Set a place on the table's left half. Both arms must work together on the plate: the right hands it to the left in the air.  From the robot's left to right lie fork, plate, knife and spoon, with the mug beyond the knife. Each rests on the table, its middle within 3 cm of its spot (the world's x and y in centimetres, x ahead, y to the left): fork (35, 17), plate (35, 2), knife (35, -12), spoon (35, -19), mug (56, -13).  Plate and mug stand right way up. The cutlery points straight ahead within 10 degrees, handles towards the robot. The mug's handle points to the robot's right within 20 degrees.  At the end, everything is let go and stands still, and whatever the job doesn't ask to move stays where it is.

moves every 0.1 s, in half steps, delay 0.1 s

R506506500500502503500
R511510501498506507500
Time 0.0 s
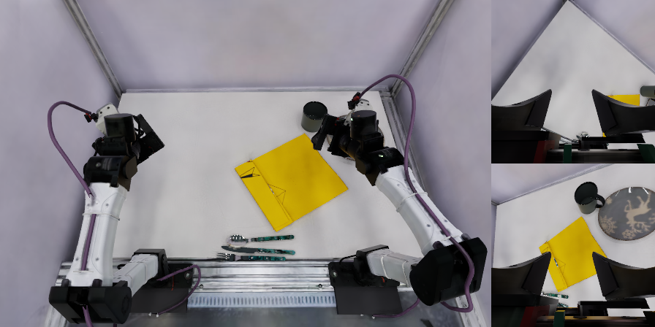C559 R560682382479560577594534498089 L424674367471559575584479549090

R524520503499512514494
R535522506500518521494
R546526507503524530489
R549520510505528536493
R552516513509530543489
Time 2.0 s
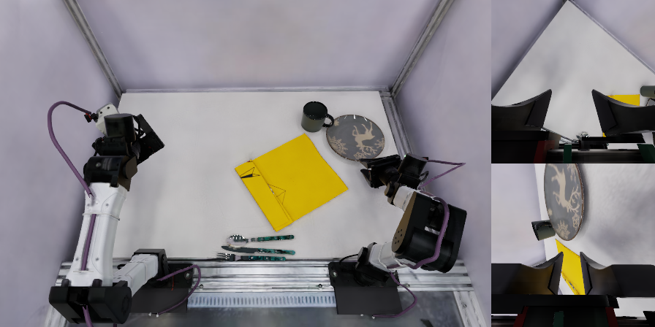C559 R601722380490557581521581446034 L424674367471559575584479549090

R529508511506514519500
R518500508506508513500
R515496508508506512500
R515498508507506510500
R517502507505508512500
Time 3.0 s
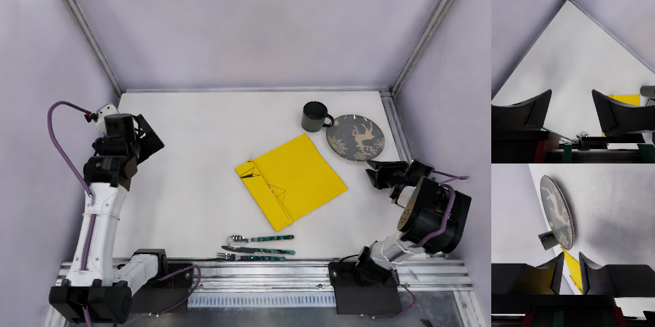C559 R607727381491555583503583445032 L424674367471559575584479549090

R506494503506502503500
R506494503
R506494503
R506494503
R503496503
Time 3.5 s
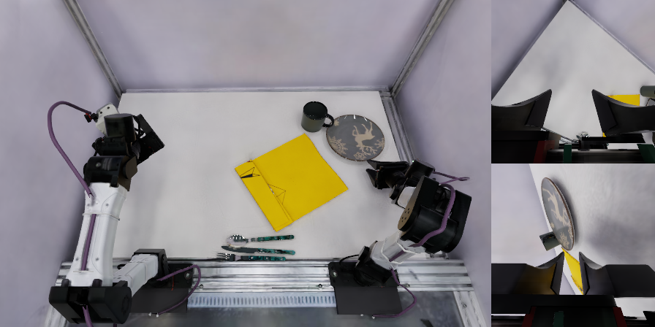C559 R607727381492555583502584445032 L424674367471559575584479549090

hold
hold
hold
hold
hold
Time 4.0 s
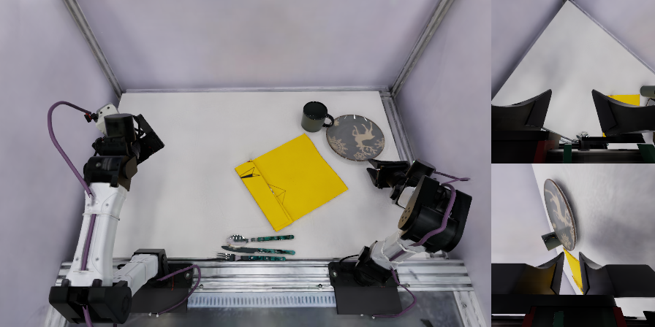C559 R608726381492553584501585447032 L424674367471559575584479549090

hold
R498512504
R498522510503500500500
R498530515506500500500
R495532521508500500500
R496518528511500498500
R498508537514500495500
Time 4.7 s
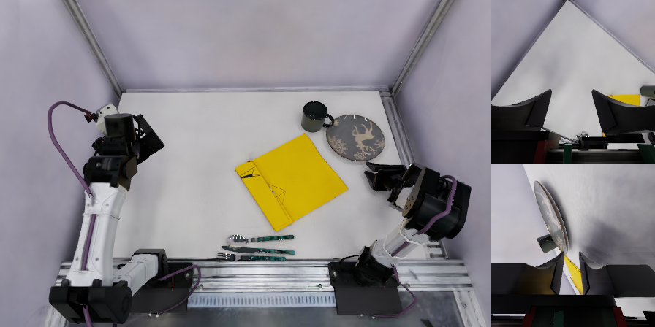C559 R608732381491554584498584446032 L424674367471559575584479549090

R497496538514498495500
R495498537512498495500
R497500535507500496500
R495500537
R497502538
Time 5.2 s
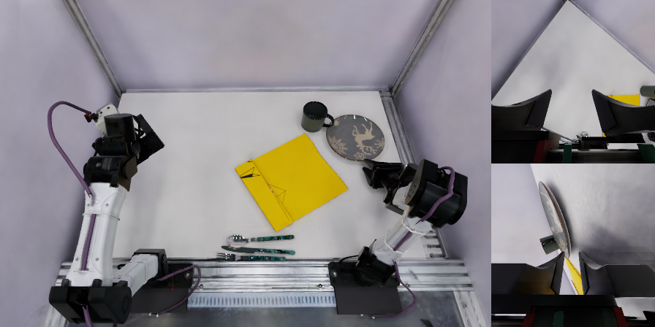C559 R608734387491547588498588453031 L424674367471559575584479549090

R498502537502500496500
R501504537
R502504536
R501504528
R500504518
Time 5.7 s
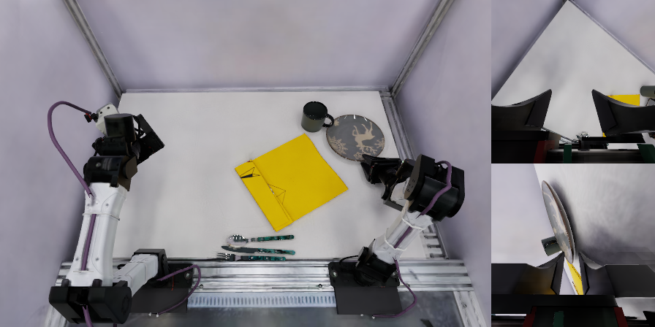C559 R607734391490545589499589455031 L424674367471559575584479549090

R501504513497502497469
R502504511497502497469
R499504511497502497480
R501498513
R501496513
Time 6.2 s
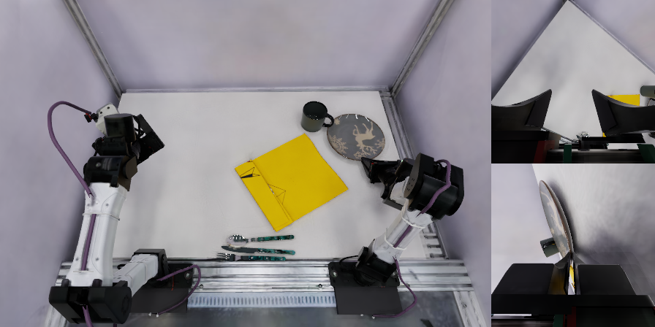C559 R607735392491546588499589454005 L424674367471559575584479549090

R501496510
R510494499
R520490490503500500496
R529486479504500499496
R535480471506498497496
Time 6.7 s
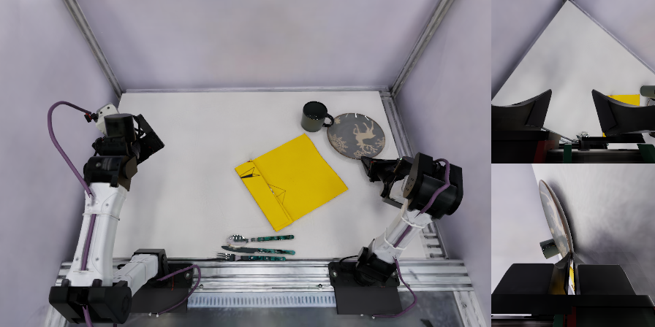C559 R607735393492546588500588453005 L424674367471559575584479549090

R537470461506498497496
R535462455507498496496
R521442443509498495496 L511504501499502496500
R507424437513494494496 L521508500499504490500
R489400443516492494496 L541514501500506482500
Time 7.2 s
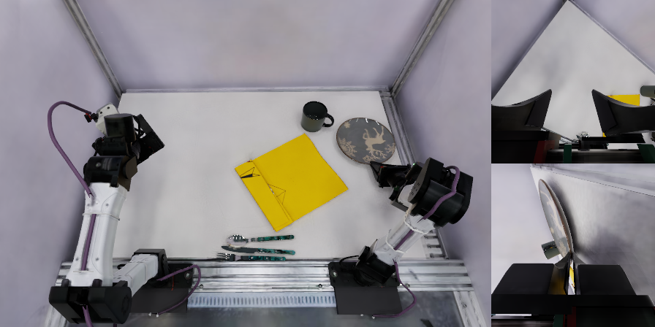C559 R614734386495549587497587451005 L425674367471559575584479549090

R474380456520488493496 L558522501498510474500
R473390479522486491496 L551522500497508476500
R462386488525484491496 L557524500497508473494
R454390491522484491496 L559524500497508470494
R443386487519484494496 L572528499496510466495
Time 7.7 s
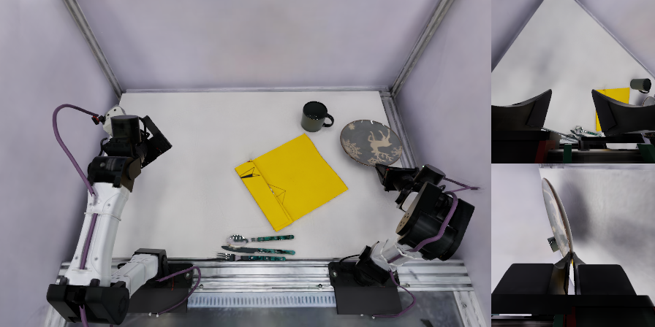C559 R613723378497550587497587450005 L431676367480562576584471546089

R427384491520482493496 L579530501496512463495
R417394494522478494496 L579526504499512460500
R412406498520478495496 L582524507499512460500
R439426501517484498496 L562514509503508468500
R437436505520484498496 L565506512504508469500
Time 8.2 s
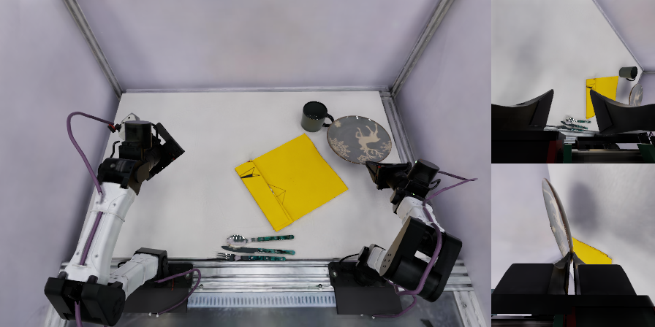C559 R599711374488550586502586450005 L445683365499568573580457541081

R432442508521482497496 L566506513505508466500
R417440510524478497496 L576512512505510463500
R429438511527478497496 L562508512504508469500
R429442508527478500496 L565508512503508468494
R430446509527480500496 L567504512505510466494
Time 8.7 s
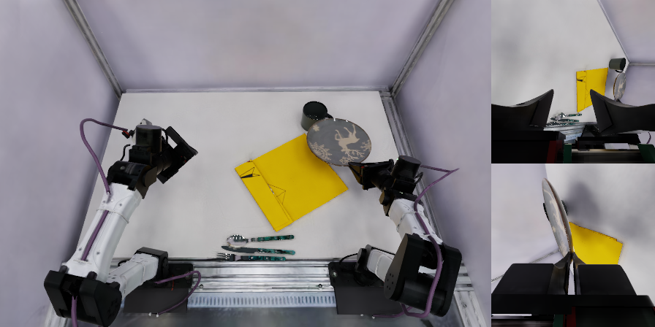C559 R585710373477552582508585448005 L455686365513568572574445538081

R413448508527478500496 L577510514503512462495
R426444510527480500496 L563508510504510469500
R426440510530480503496 L565504512503510468500
R430438515530482503496 L569500513505510466500
R417438516531482504496 L579504512505512461500
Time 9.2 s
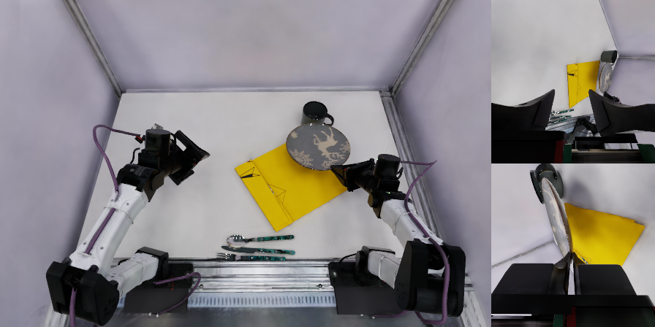C559 R571712372467555577514584447005 L465689365527565571566434535076

R430436518531482504496 L566504510503510468500
R425434519532482509496 L568502509505510466493
R428432525532484509496 L573496512505510463493
R417432527532482509496 L581500513506512459495
R409428528533478510496 L584504510503514459500
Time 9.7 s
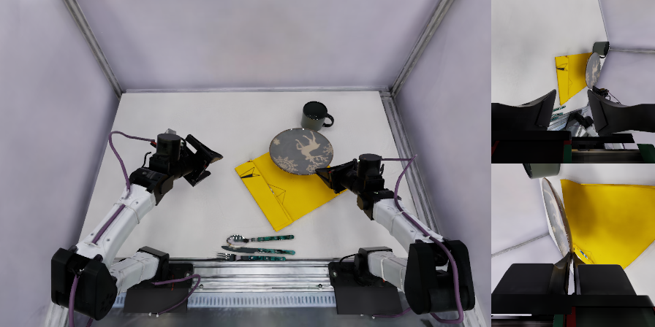C559 R557713370460557571521582447005 L476693366542561568556424533070

R419420533536482513496 L580500511506512459500
R437408544540488515496 L575490511508510461500
R448398553543492518496 L565484512509510465500
R460390555544494519496 L545476511508506474500
R463390555544496519496 L538476509508506476494
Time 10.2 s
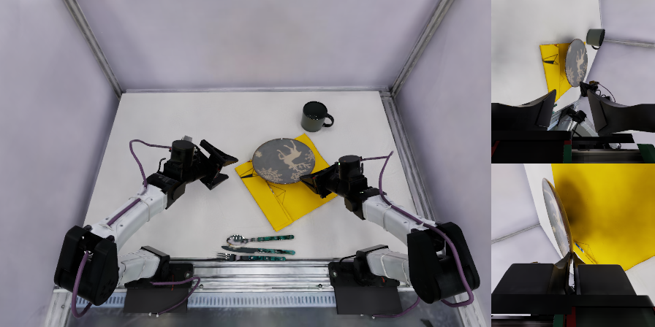C559 R547718367453561564528579446005 L487697366554554564545417533070

R465392551543496518496 L534480505508506479494
R465396548542494516496 L534488502507508481495
R464398546540494518496 L533494500504508483500
R467400546540494518496 L531492502504506483500
R467400546539494519496 L531488502504506483500
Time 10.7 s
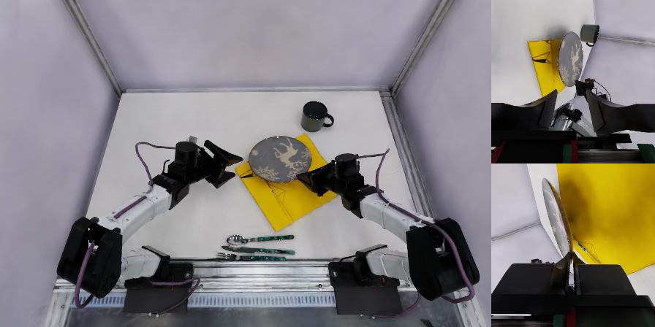C559 R544717368452560564529580447005 L491697367560548564537412531065

R465400545539494519496 L530488500504506483500
R469398547540496520496 L523488501504506486500
R471398545542496519496 L518488500503506489500
R475398547542496519496 L513486499505504490500
R476398546540496518496 L511488498505504493500
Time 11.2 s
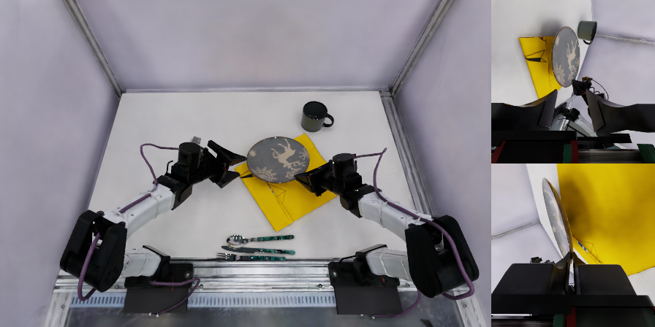C559 R542717368451560563530580448005 L494697367563545563533411530065

R476400546539496519496 L510490496503504494500
R476400546539496519496 L510492496503504494500
R477404543539496519496 L507492496503504494500
R478414536535496517496 L504494499
R483430526529496514496 L503496500
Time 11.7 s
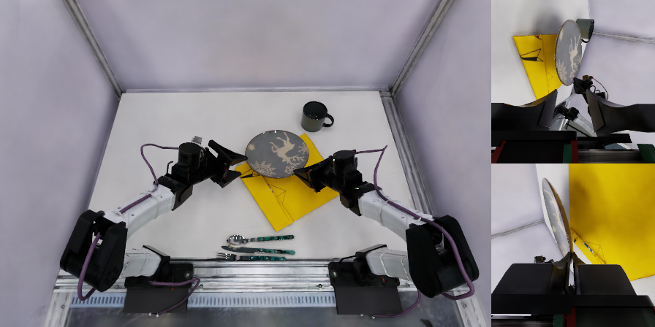C559 R541712371449555567528584453005 L495696367565542563532409528064

R489446518524498511496
R494458514518500508496
R497468511515500505496
R500480508511500503496
R500492506
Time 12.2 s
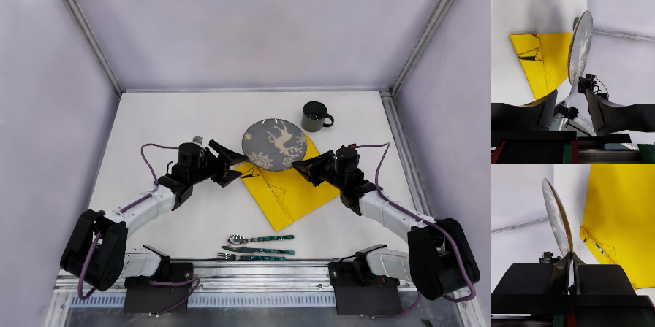C559 R539705373445545571524589462005 L496695367566541562531409528064

hold
R503508500
R504510499
R504510499
R503510497
R503510497
R503510497
R503510497
R502510496
R502510496 L507506510
R503510497 L515510519
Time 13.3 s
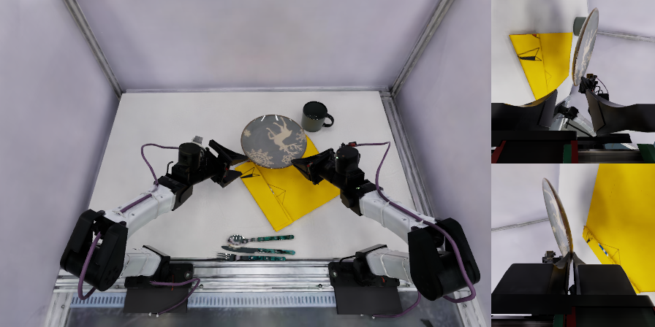C559 R538703374445542572523591464005 L496696367566542562531409528064

R503510497 L525514531
R502510496 L532504541
R500510497 L529482541510498496500
R500510497 L526472544513496496500
R503508497 L522472539513496496500
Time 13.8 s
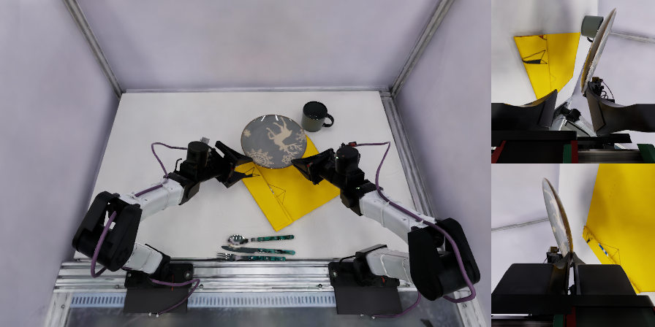C559 R538703374445542572523591464005 L499703370566546559534411532064

R503508497 L522478539511496498500
R503508497 L519482536511496498500
R500506497 L513482529509496498500
R499504499 L513478526510496496500
L513476526510496496500
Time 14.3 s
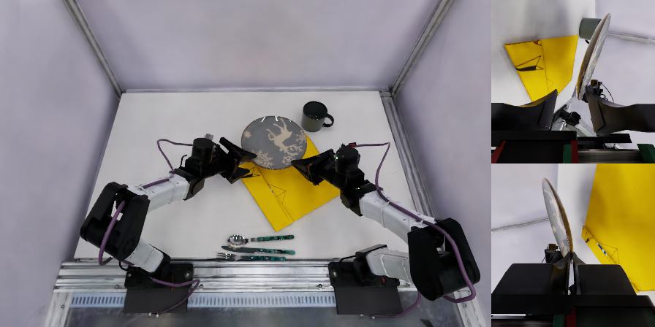C559 R539704374445543571523590463005 L502703374566545560534411531064

L516478529510496496500
L517480531509496498500
L514480528509496498500
L510476523509496498460
L506476519509496498460
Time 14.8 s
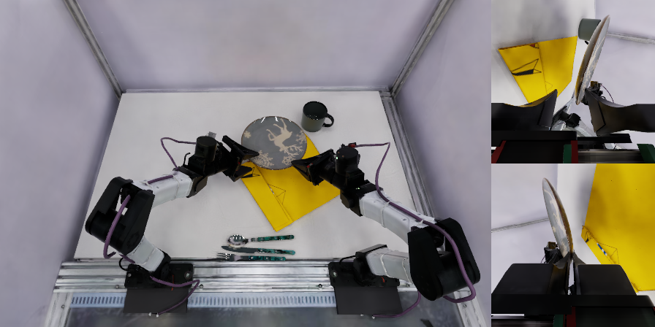C559 R539704374445543571523590463005 L504704376566545560534411530060

L505476517509496498460
L505476514509496498474
L505476514509496498477
L501484513506496497490
L499486511504498499495
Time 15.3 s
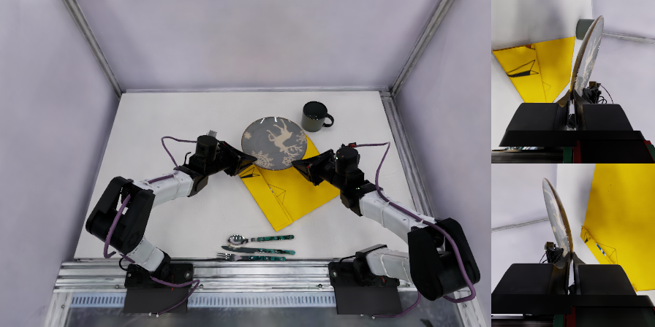C559 R539705374445544571524590464005 L505703376566544561533410529006

L499486511504498499495
L501486510504498499495
L501488507
L501490507
L500490506
